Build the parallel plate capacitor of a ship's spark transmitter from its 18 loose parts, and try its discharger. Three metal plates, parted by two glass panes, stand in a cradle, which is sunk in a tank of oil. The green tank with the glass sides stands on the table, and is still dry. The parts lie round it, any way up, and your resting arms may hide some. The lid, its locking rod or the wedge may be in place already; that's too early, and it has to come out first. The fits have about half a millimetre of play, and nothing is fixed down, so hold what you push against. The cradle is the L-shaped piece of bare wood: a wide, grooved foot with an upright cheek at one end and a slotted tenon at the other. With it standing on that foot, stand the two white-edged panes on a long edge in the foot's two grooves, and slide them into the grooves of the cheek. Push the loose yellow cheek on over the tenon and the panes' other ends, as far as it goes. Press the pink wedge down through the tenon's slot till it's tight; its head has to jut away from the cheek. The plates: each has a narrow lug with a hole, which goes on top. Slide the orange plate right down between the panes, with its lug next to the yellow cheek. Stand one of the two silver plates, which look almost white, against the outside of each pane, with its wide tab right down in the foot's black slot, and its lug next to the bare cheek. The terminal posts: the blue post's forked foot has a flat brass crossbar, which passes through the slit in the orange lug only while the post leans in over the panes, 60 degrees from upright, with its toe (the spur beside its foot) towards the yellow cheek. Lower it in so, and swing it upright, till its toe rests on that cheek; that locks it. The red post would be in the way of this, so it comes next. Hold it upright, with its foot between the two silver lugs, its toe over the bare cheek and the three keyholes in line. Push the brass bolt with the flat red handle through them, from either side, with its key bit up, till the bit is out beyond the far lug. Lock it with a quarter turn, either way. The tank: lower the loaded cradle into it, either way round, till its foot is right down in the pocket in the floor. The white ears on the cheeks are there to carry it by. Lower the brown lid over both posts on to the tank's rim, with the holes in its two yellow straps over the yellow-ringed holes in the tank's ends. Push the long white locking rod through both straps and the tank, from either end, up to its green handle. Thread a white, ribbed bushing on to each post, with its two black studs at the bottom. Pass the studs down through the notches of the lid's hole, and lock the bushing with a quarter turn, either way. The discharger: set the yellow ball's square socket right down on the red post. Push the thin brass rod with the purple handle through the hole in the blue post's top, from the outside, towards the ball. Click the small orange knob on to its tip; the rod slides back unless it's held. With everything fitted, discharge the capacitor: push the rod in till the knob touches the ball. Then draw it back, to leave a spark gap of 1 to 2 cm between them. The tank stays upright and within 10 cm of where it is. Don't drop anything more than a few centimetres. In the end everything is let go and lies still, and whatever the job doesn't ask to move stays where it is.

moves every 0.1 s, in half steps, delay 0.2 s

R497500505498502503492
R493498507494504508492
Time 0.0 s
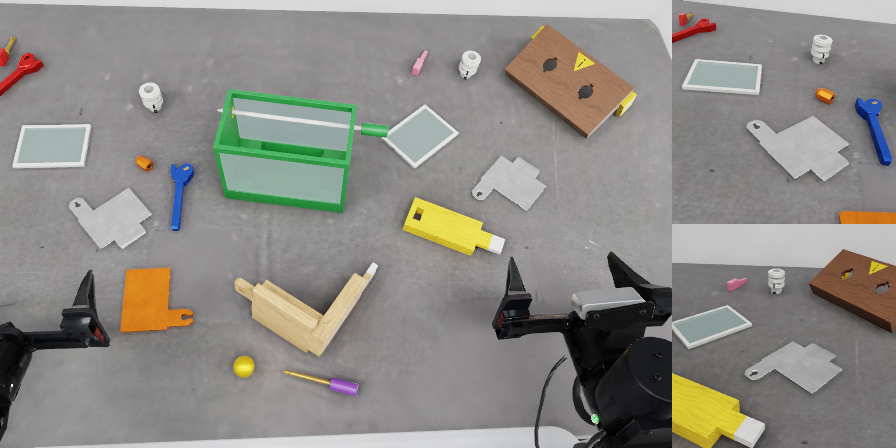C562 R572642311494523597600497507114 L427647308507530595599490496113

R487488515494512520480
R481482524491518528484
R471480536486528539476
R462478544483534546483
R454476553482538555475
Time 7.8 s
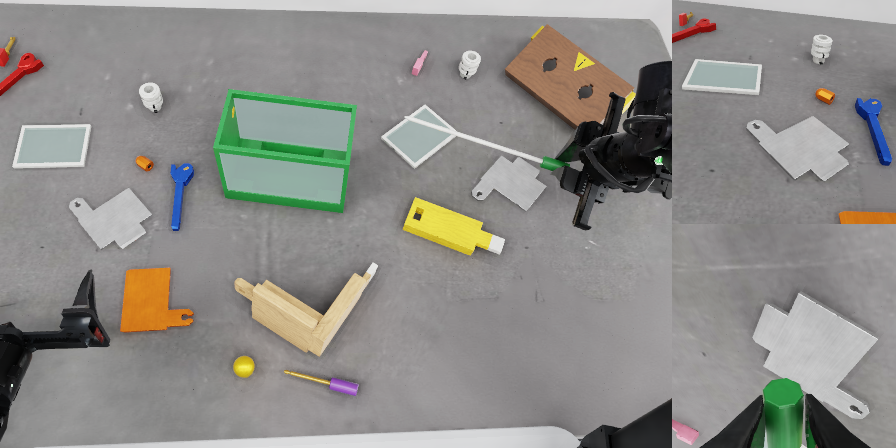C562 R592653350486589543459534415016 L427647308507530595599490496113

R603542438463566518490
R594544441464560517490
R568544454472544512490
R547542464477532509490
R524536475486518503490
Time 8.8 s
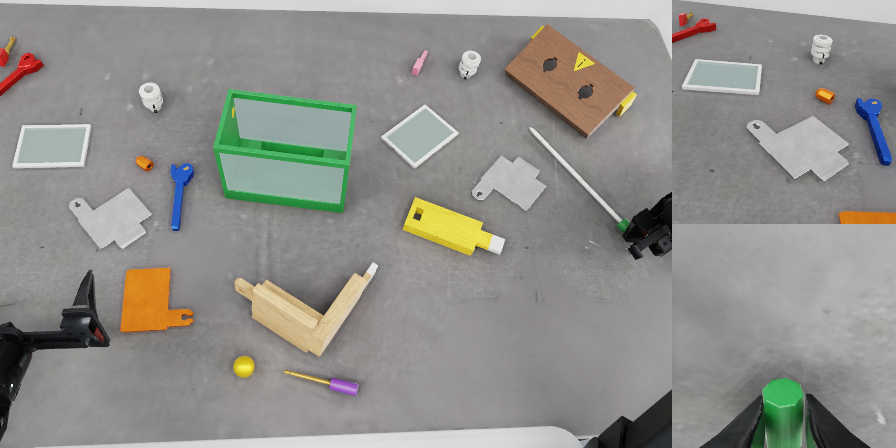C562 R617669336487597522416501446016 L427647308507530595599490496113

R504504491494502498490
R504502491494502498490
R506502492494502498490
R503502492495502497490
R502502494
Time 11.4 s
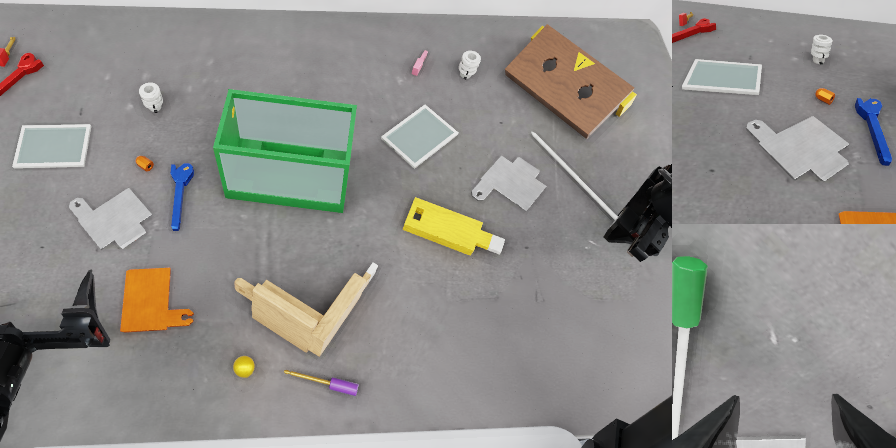C562 R594655332477597511450498413040 L427647308507530595599490496113

R361486473500416510500
R364486472500418510500
R364482472500418510500
R366482473500418510500
R365486471499418512500
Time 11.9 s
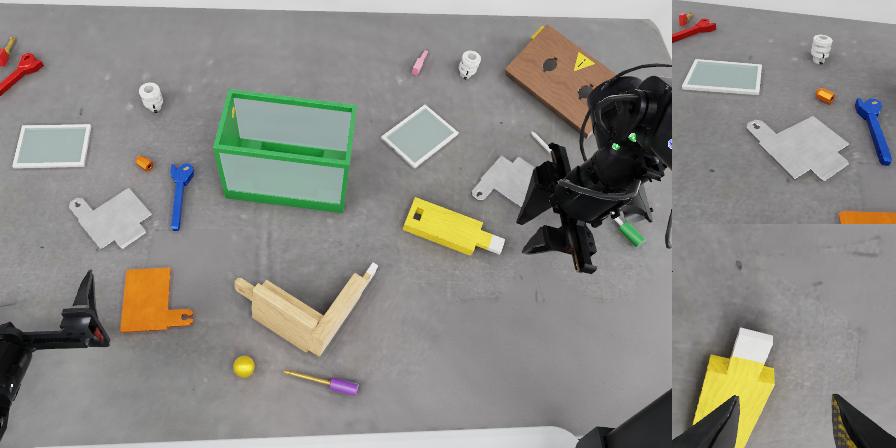C562 R564652328469595494509496401040 L427647308507530595599490496113

R367486472499418512500
R367484472499418512500
R381486472499426509500
R396490472499434509500
R428494477498452506500
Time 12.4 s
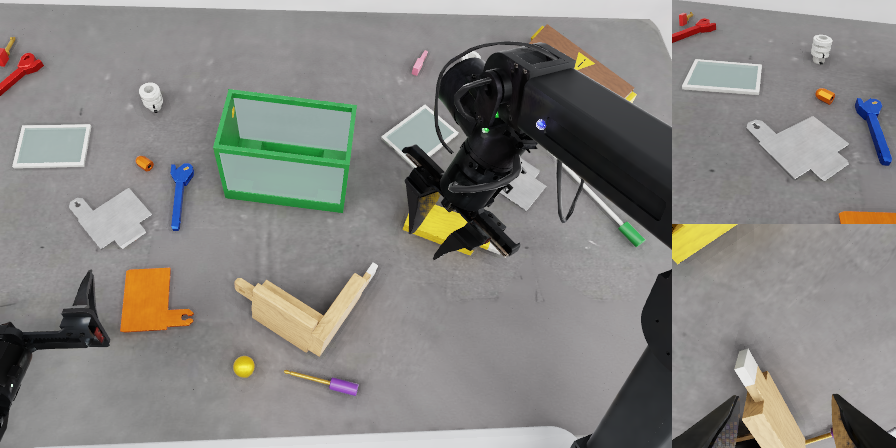C562 R530648324473593474569500428040 L427647308507530595599490496113

R451496483498468503500
R478498493499484502500
R495500497499494502500
hold
hold
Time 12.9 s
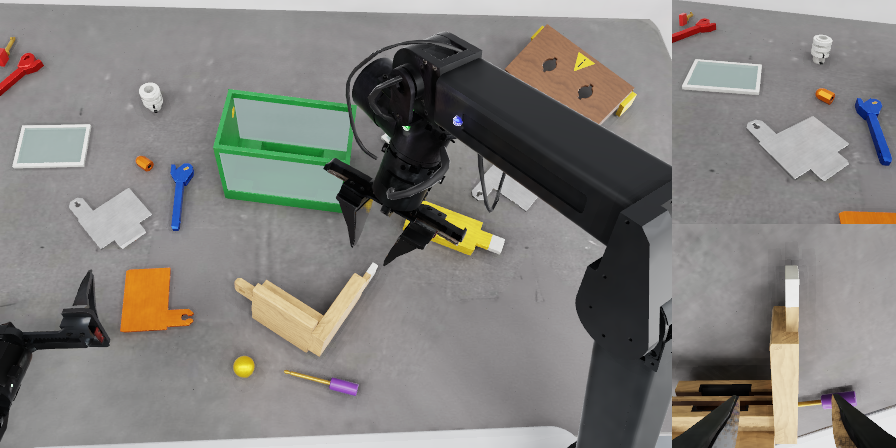C562 R518647321477592468584502446040 L427647308507530595599490496113

hold
R495516494
R491530489
R486542485
R483542486502500501500
R482534490
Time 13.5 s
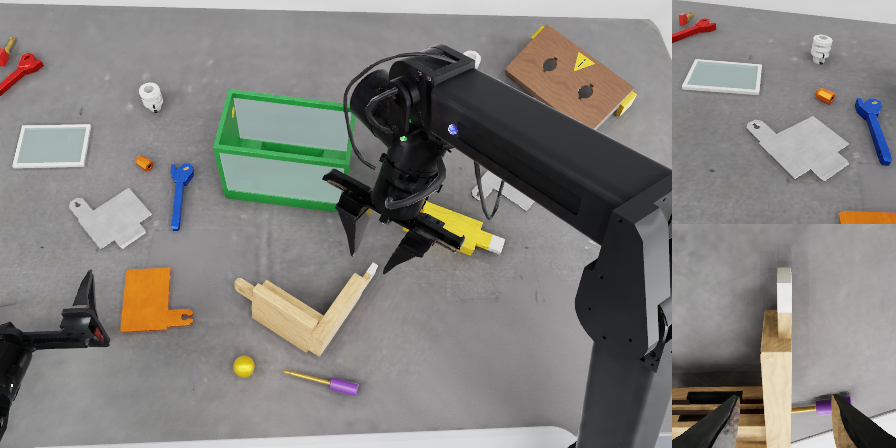C562 R518653319478591466585500447040 L427647308507530595599490496113

R486520495
R488518497
R489518495
R491518496
R491516496
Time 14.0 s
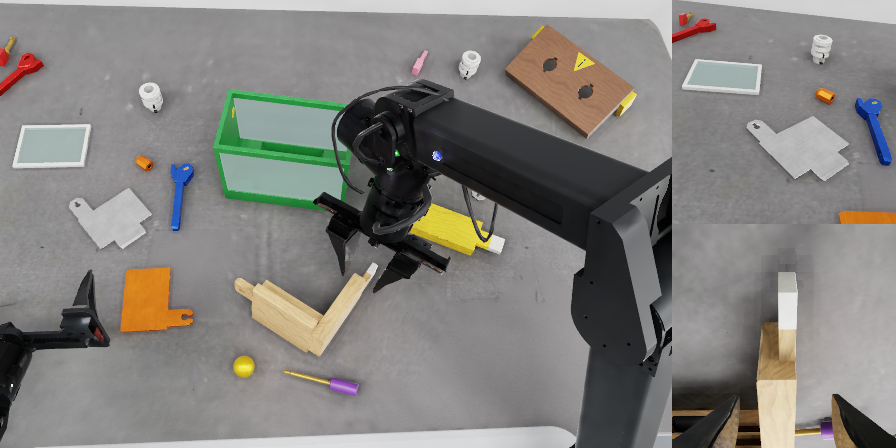C562 R516659316479592466585500447040 L427647308507530595599490496113

R492514497
R491514496
R492514497
R492512497
R494508498502500501460
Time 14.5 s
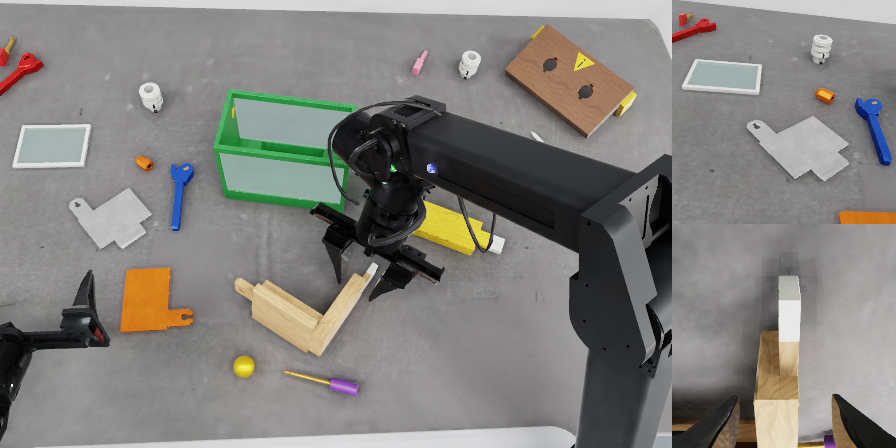C562 R515662315478592467585501447040 L427647308507530595599490496113

R496504499502500501460
R496502502500500500475
R497502501500500500483
R497500501500500500483
R497500501500500500483
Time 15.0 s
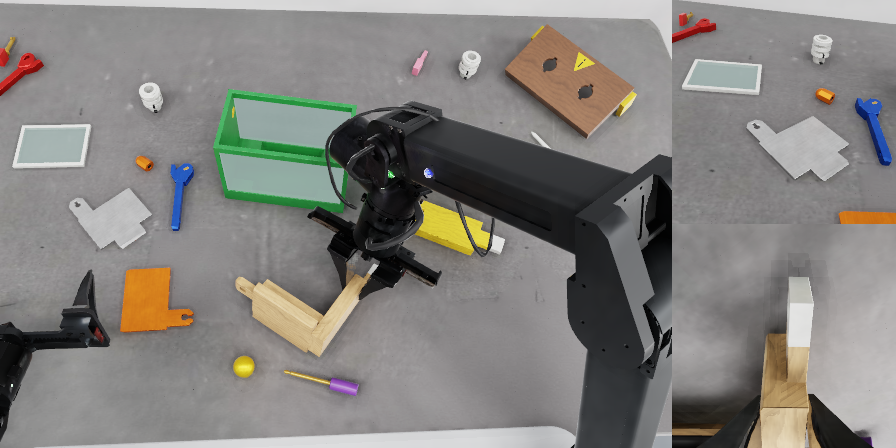C562 R514663314478592467585501447018 L427647308507530595599490496113

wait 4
R500494500
R500486500
R498472503507494505490
R497460505512488511490
R492448512528476519490
R489444516538466526490
R484448523551454532490
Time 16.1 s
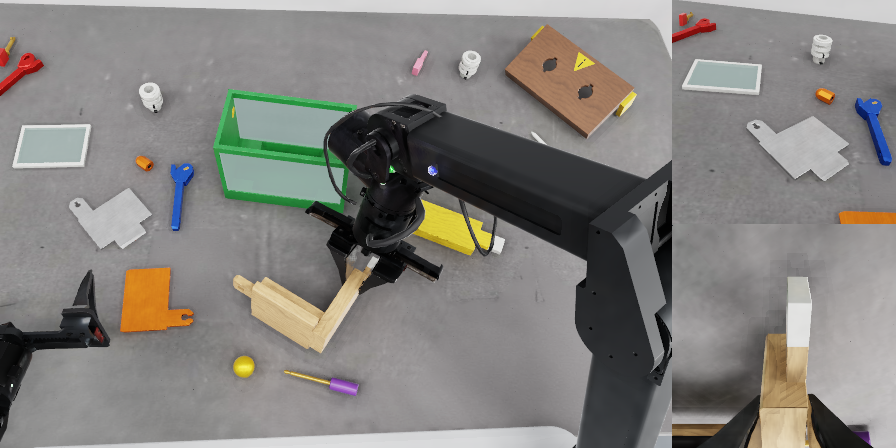C562 R514657315477594473588509453018 L427647308507530595599490496113

R482452529557448534490
R480452532560446536490
R476452535563446539490
R473452535563446539490
R471448536565444540490
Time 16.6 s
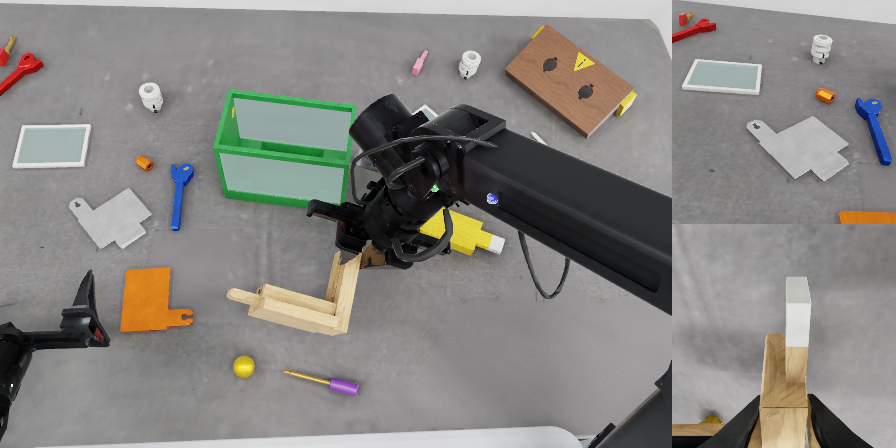C562 R512647318460592499592540499018 L427647308507530595599490496113

R471454536565444540490
R472460534567442541490
R472472534567442541490
R469476535568442542490
R469478532570442543490
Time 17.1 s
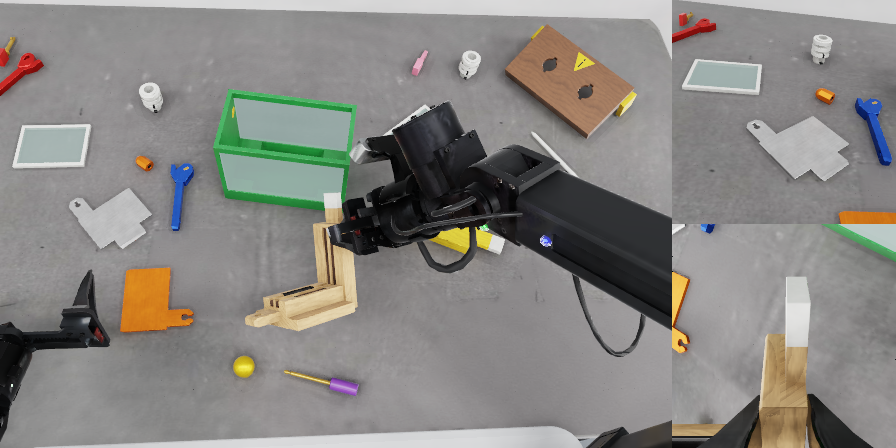C562 R509643323434574514567550554018 L427647308507530595599490496113

R470480530570442543490
R472480527570442543490
R476478525573440543490
R480478518566446538490
R484478513560452536490
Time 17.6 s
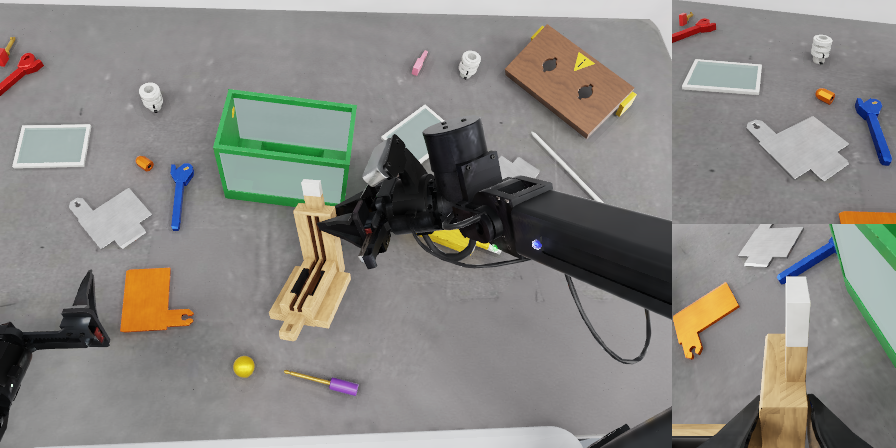C562 R506646328411545509523528593018 L427647308507530595599490496113

R487476508546464529490
R492476504535474524490
R496478502521484515490
R498480499512490511490
R498480496507494507490
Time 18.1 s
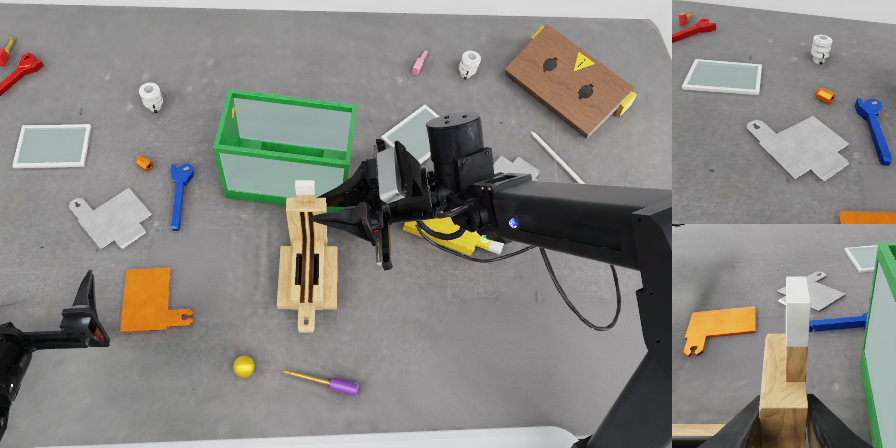C562 R504647331404529498499503600018 L427647308507530595599490496113

R498482496504494508490
R499484497505494506490
R499482497505494506490
R499488497504496505490
R501492498
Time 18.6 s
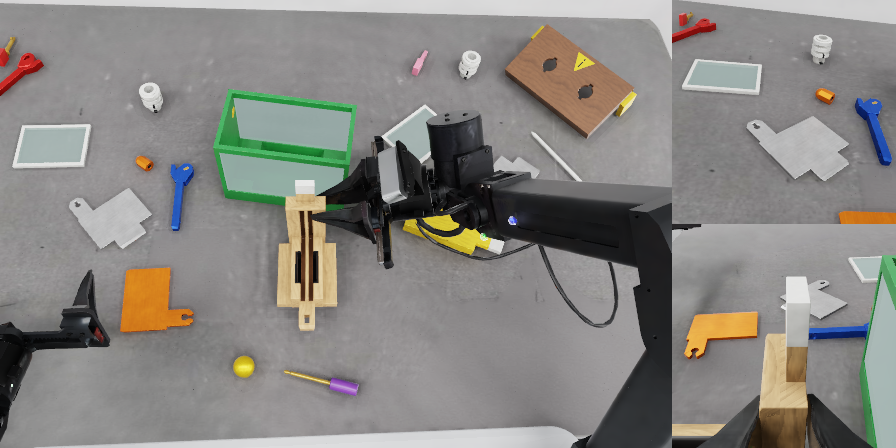C562 R504646331404527496496501600018 L427647308507530595599490496113

R500494500
R500496500
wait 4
R499510502
R499520502
R500522500
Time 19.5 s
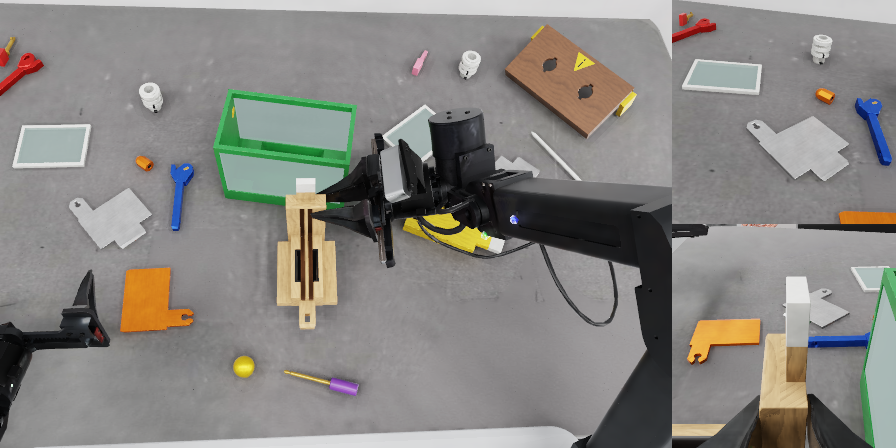C562 R504645331403526496496499600018 L427647308507530595599490496113

R501522498
R502520501
R502522501
R500522500
R500516500
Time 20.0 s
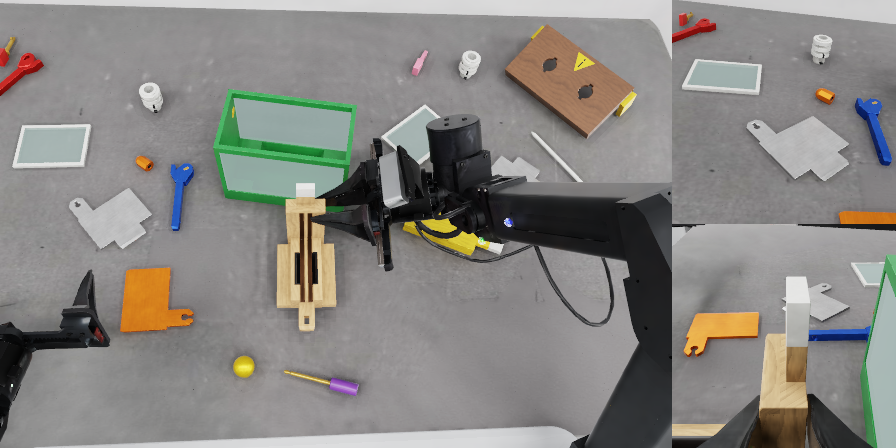C562 R504649331403526496496499600018 L427647308507530595599490496113

R500514500
R500516500
R501514498
R501510498
R500508500
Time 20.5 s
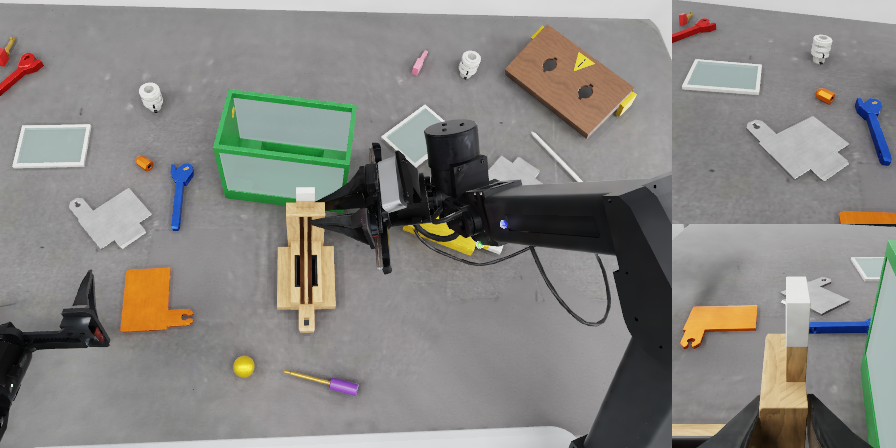C562 R504651331403526496496499600018 L427647308507530595599490496113

R500506500
R501506498
R501506498
R500506500
R500504500
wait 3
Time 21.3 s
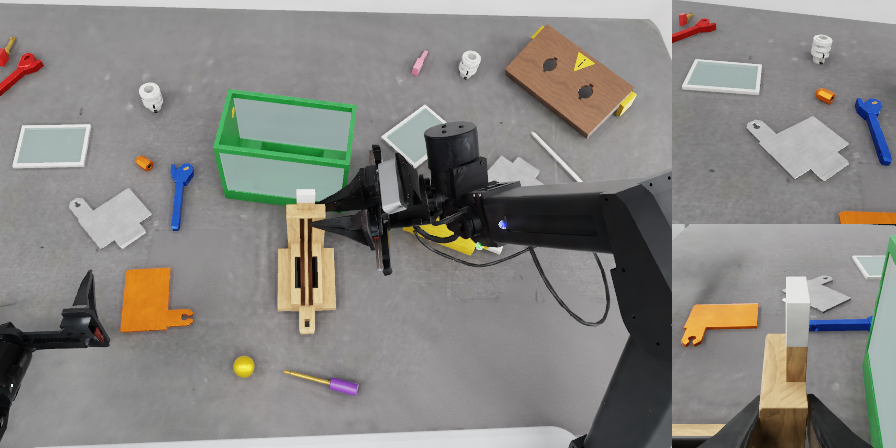C562 R504652331403525496495499600018 L427647308507530595599490496113

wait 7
R502502501500502500516
R502502501500502500516
R500502500500502500512
hold
hold
hold
hold
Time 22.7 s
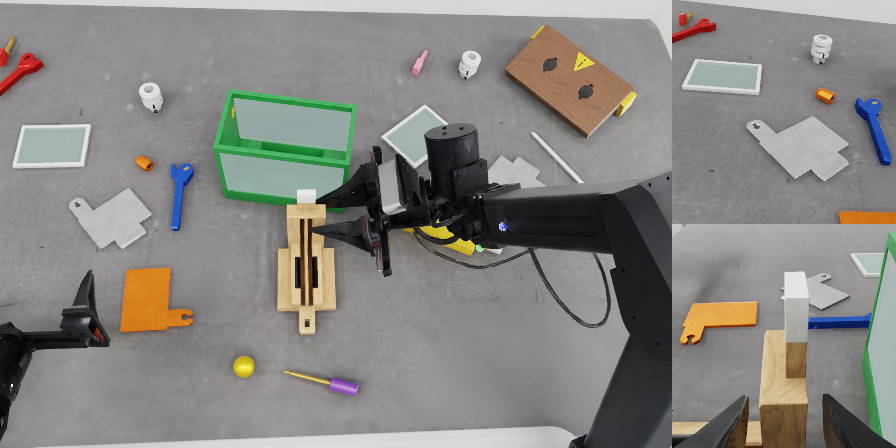C562 R505652331403526496496500600032 L427647308507530595599490496113

R507496500 L498500506497500501500
R513490502 L497502512
R532476500 L492500526492500502500
R547464498 L490496536489502502500
R547464496 L484496555483502503500
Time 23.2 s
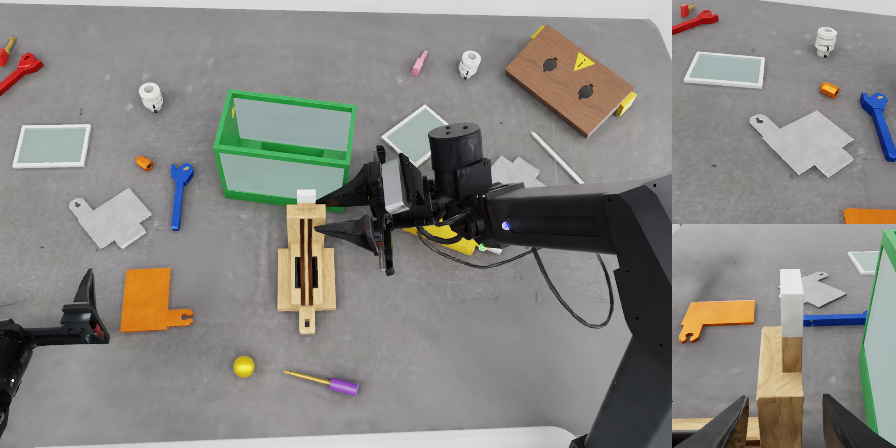C562 R507651331404526498498500600032 L426649309506535593599489498113

R537470492 L480498569481502504500
R520482492 L473504586477502506500
R505490493 L468508597472504505500
R499494494 L461514609467504506500
R499494494 L460520615461504504500
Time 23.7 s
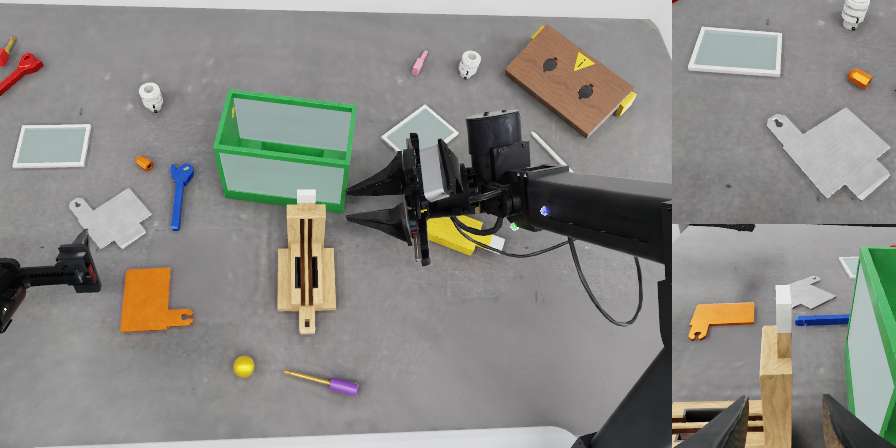C562 R515646332404526498498500600032 L420651326505555583600491500113

R501494496 L458530614455502506500
R499494494 L457536609452502506500
R499494497 L462538588457502507500
R498496499 L467536569461502504500
L477530540469502503500
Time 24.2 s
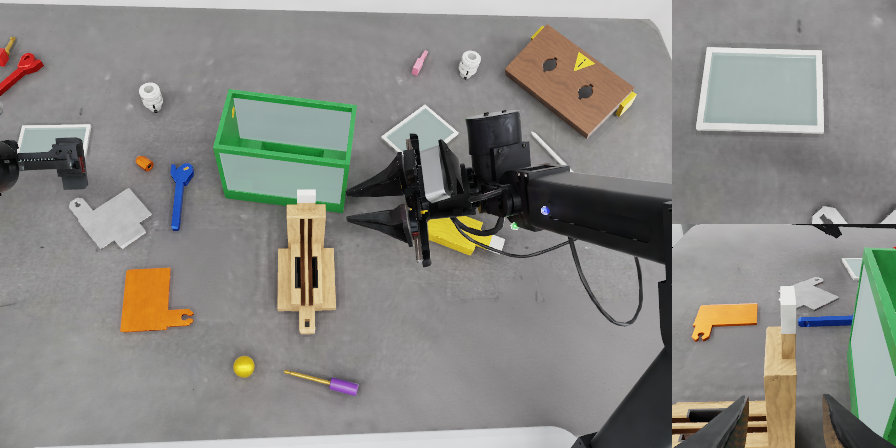C562 R515646331403526497497500600032 L410656356503579561600495501113

L485524521479500503500
L492518504487500501500
L497514498493500500500
L498510496
L498508499
